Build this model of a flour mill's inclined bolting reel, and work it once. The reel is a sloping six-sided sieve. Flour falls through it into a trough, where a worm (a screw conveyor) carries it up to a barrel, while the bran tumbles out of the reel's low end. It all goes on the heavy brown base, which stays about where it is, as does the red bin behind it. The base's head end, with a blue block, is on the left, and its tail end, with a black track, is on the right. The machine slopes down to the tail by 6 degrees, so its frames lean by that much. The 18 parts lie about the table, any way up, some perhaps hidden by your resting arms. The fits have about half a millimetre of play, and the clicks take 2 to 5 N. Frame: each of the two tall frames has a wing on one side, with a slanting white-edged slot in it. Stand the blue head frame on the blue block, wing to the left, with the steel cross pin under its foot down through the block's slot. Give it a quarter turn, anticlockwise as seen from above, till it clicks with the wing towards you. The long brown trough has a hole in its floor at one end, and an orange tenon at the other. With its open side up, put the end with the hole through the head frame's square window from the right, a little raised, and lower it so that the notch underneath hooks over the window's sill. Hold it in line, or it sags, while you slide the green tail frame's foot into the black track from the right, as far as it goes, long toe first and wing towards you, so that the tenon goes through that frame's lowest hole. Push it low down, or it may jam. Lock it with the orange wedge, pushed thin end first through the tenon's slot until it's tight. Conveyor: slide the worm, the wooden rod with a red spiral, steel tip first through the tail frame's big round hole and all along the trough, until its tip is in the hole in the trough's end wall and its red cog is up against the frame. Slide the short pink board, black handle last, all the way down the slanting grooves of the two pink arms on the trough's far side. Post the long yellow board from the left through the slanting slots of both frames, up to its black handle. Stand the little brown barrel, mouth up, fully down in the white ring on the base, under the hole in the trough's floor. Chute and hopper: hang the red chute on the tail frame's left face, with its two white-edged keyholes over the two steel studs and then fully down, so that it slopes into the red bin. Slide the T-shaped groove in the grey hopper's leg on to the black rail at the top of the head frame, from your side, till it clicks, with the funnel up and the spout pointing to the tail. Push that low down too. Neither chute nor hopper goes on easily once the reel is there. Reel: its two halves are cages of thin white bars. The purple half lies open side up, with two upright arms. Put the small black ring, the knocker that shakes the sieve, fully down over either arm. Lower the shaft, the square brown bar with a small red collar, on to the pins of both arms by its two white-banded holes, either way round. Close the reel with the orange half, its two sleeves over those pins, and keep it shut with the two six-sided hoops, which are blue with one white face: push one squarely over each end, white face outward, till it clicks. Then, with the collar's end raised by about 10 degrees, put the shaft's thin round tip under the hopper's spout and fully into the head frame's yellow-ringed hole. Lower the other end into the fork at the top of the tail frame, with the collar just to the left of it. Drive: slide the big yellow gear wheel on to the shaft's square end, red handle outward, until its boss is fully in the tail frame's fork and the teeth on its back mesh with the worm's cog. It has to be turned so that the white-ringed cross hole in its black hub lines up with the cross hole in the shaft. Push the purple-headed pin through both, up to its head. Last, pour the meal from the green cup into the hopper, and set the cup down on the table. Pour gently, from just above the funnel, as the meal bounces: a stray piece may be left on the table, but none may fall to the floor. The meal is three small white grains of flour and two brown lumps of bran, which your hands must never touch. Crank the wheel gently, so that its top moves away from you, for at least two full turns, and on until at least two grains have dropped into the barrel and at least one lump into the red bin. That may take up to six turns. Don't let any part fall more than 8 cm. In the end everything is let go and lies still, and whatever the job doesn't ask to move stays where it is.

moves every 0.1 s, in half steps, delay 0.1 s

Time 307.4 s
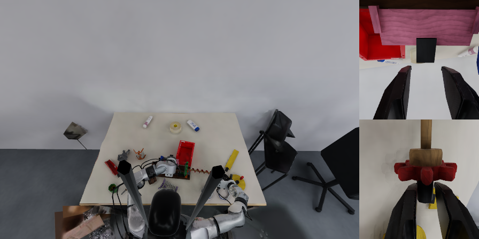C549 R574754346481559578515423562016e566700279 L486727363497571571401488508033e445694314

R486496505
R486496505
R488496505
R488496505
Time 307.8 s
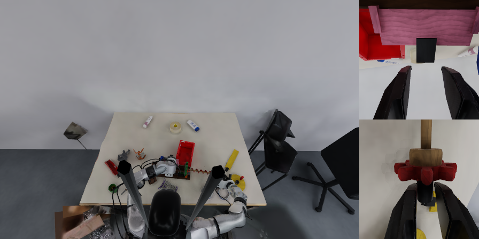C549 R573754346481559578515423562016e566699279 L486727363497571571401488508033e445694314

R486496507
R486496507
R482494507
R480494505
